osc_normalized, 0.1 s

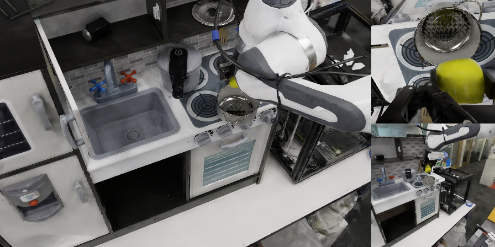R 644 84 662, 32 -5 -94, 14 99 0, 59. Camera 58 501 1399, 55 -25 -80, -41 -91 0

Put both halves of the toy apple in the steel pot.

[0.005, -0.001, -0.072, 0.003, -0.006, 0.002, 0.57]
